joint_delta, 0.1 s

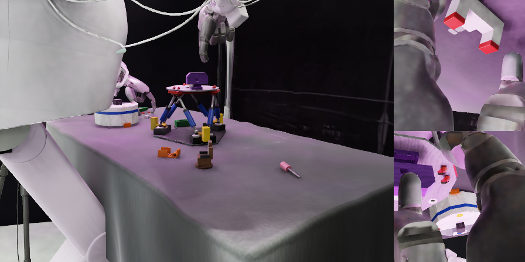R joints 105 -64 -8 115 -104 27 18, 384 -119 252, -4 6 -100, -72 -70 -2, 28, tips -50 -78 196, -47 -113 195, -27 -78 95, -8 -80 90, 11 -87 79. L joints 35 -66 40 77 -108 5 4, 465 405 24, 6 -20 -98, 97 26 0, 61, tips -58 60 196, -58 135 197, -30 81 94, -8 84 90, 10 90 79. Camera -225 -891 267, 58 78 -22, 80 -60 0

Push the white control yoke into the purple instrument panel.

R500500500500500500500503t500500500i500500500 L499504498497498497501497t501501500i501499500
